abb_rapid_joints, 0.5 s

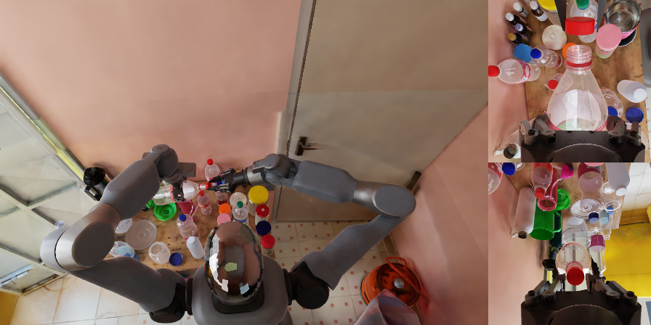R joints -101 -42 86 118 -72 18 22, 391 83 456, 17 85 -50, -98 19 1, 29. L joints 70 68 -47 -109 -71 17 58, 414 195 383, 15 -3 -99, -98 11 -16, 78. Camera -157 -23 1407, 56 -3 -83, -9 -100 -2
T_ROB_R: MoveAbsJ [-101.2,-42.4,85.8,118.3,-72.1,18.3,21.9], vmax, fine, tool0;
T_ROB_R: g_MoveTo 29.2;
T_ROB_L: MoveAbsJ [70.0,68.1,-46.7,-109.0,-71.2,16.5,57.9], vmax, fine, tool0;
T_ROB_L: g_MoveTo 77.7;

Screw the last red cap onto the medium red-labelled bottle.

T_ROB_R: MoveAbsJ [-102.5,-44.5,86.2,117.9,-71.4,17.0,20.2], vmax, fine, tool0;
T_ROB_R: g_MoveTo 12.0;
T_ROB_L: MoveAbsJ [70.0,68.1,-46.8,-109.0,-71.2,16.6,57.9], vmax, fine, tool0;
T_ROB_L: g_MoveTo 62.1;
